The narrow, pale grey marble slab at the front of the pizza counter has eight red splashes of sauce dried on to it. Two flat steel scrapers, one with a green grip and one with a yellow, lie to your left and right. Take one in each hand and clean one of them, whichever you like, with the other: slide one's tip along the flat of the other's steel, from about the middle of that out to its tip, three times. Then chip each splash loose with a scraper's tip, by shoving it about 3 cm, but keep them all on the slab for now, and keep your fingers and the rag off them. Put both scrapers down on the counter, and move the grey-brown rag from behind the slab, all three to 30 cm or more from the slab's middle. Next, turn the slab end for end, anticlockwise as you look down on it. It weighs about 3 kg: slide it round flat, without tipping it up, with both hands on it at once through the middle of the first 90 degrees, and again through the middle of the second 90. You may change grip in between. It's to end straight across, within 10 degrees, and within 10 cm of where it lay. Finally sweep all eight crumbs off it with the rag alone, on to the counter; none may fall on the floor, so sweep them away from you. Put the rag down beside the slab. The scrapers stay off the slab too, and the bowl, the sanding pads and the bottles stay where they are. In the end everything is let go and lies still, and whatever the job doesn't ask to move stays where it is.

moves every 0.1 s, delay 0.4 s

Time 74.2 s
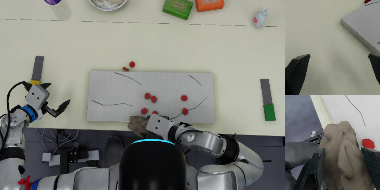C579 R499719269426562526537504593050e574693239 L440718293555554564577497436080e427669227

R513505532
R519505541501503497490
R523504548502505496490
R520504537501504496490
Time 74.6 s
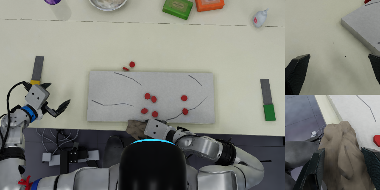C579 R497723268425560527536504593050e574693237 L440718293555554564577497436080e427669227

R521504537501504496490
R522504540500504497490
R524503547501505497490
R521503538501505497490
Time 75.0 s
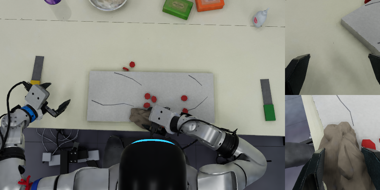C579 R500723277423558525534504594050e575691241 L440718293555554564577497436080e427669227

R522503539501505496490
R524503543501505496490
R526502550502505496490
R523502539501505497490
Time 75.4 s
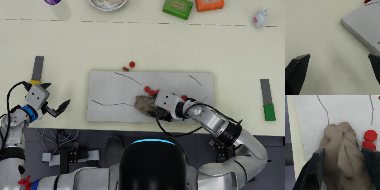C579 R504723288422558524533505594050e575688246 L440718293555554564577497436080e427669227

R523502539501505496490
R525502542501505496490
R527501549502506496490
R523502538501505497490
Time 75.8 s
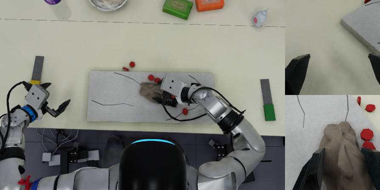C579 R508723299422559523532505594050e574686252 L440718293555554564577497436080e427669227

R517489521501505497490
R512475508501505497490
R511476490501505498490
R507480477503504502490
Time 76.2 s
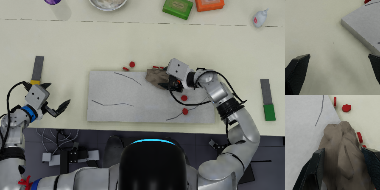C579 R514723313423559524533505594050e570684258 L440718293555554564577497436080e427669227

R506485471504503503490
R506485472504502503490
R506485471505503502490
R507487473505503502490
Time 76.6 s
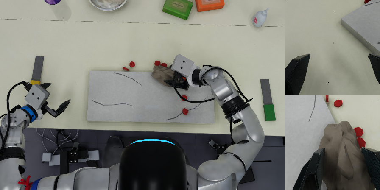C579 R518721313427564526537505593050e572682259 L440718293555554564577497436080e427669227

R506486472505503502490
R507487472505503502490
R507487473505502501490
R506488473505502501490
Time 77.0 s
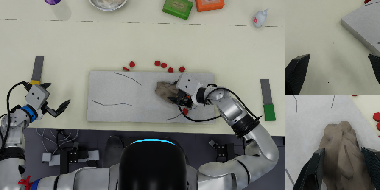C579 R521721297427563527540506592050e580681246 L440718293555554564577497436080e427669227

R506489472505502501490e509482468
R506490472505502501490e506481468
R500494480507501500490
R494501486508500499490
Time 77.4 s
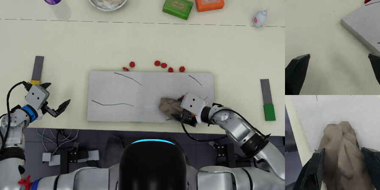C579 R524721285428563529542507590050e585677235 L440718293555554564577497436080e427669227

R494508495506500500490
R498514499503500499490
R506513510
R510510516
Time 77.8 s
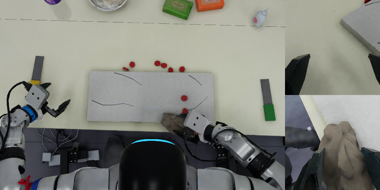C579 R525720272428562532545507589050e587672223 L440718293555554564577497436080e427669227

R516506527
R522505536500502497490
R526504541499503497490
R522505528499504497490
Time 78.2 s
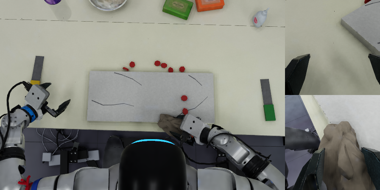C579 R523723272426559533544504590050e585676223 L440718293555554564577497436080e427669227

R522504528499504497490
R524503533499504497490
R528503543499505496490
R522503529499505497490
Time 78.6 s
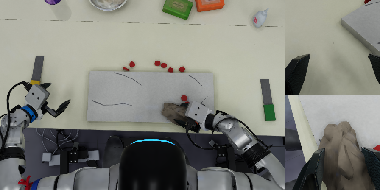C579 R527723283425558532541503591050e585679229 L440718293555554564577497436080e427669227

R523504528499504497490
R525503533500504497490
R529502543501505496490
R524503529500505496490
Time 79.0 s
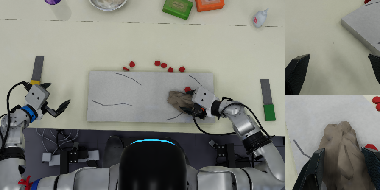C579 R531723292425558531541504591050e584680235 L440718293555554564577497436080e427669227

R524503528500505496490
R524502530500504496490
R526502535500505496490
R525502528500505497490
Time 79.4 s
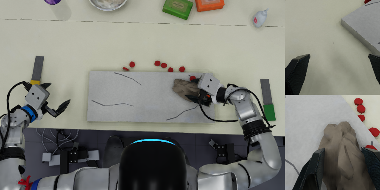C579 R536723303424558531541504591050e581682243 L440718293555554564577497436080e427669227

R521502520500505497490
R516488509500505497490
R512474503500504497490
R507475501501503498490
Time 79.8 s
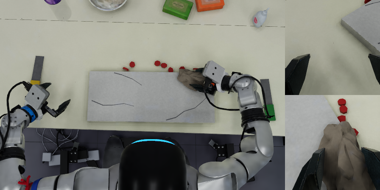C579 R540723311425559530540504591050e577683250 L440718293555554564577497436080e427669227

R500480506503502502490
R502488507503503502490
R504489508503503501490
R504489508503503501490
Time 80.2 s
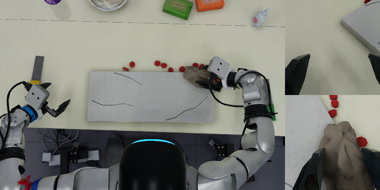C579 R545721313428563530542505590050e577680253 L440718293555554564577497436080e427669227

R504489508504503501490
R503491507503502501490
R502494504
R502497502
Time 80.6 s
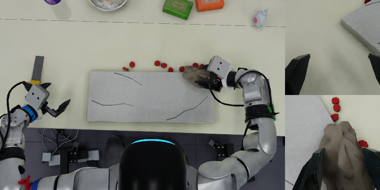C579 R544720312428562530543506590050e578680252 L440718293555554564577497436080e427669227

hold
hold
hold
hold
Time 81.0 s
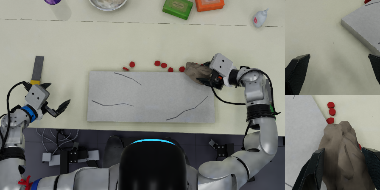C579 R545717314428561533544504590051e578679252 L440718293555554564577497436080e427669227

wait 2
R506500497500504500490
R512501494500508500490
R521501489500514500490
R526499487501518500490
R530497486501521501490
R529495488502521501490
R530494488502522501490
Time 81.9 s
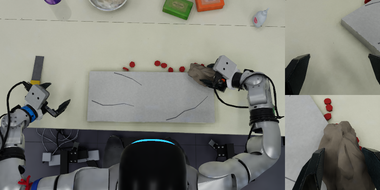C579 R549718313431562538551504586050e580678248 L440718293555554564577497436080e427669227

R532494488503522501490
R532494488503522501490
R531494490503521501490
R520494495503514500490
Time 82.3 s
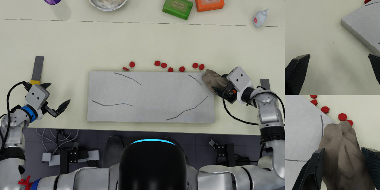C579 R562719307444563554571504570051e585676236 L440718293555554564577497436080e427669227

R516500499502515500490
R516507499501517499490
R513509497500514500490
R509511497500510500490
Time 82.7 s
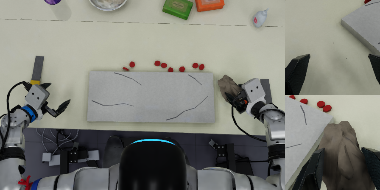C579 R574719302460562567587504549051e587673226 L440718293555554564577497436080e427669227

R506513498499507500490
R505515497499506499490
R505515496498505499490
R505512496498504499490
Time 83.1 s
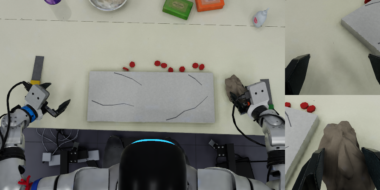C579 R579720302472561574594503534051e586674223 L440718293555554564577497436080e427669227

R504511497499502498490
R503512496
R502513496
R502512496
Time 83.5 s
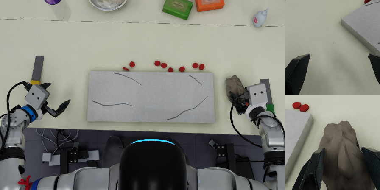C579 R580723302476560576596504527051e585676222 L440718293555554564577497436080e427669227

R501509496
R501507495
R501505496
R501505496
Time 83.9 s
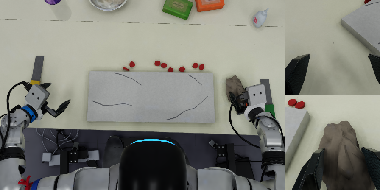C579 R581725302478560577597503525051e585678223 L440718293555554564577497436080e427669227

R501505496
R501505496
R501504496
R501503497
R500502498
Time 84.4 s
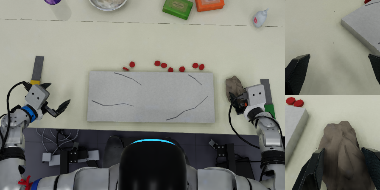C579 R581727302478560577597503525051e584678223 L440718293555554564577497436080e427669227

hold
hold
hold
hold
